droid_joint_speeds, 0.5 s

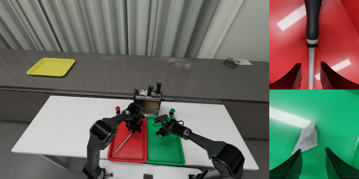R joints 41 92 -55 -16 47 33, 270 -120 80, 30 -2 -96, 32 -94 12, 30. L joints -34 110 -75 0 64 -2, 275 112 65, -6 9 -99, -57 -82 -4, 28. Camera -120 74 894, 69 3 -72, 6 -100 1

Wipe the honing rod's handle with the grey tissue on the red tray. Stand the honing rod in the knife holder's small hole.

[-0.02, 0.10, 0.02, -0.04, -0.12, 0.03, 0.70, 0.00, 0.12, -0.05, -0.01, -0.01, 0.01, 0.72]
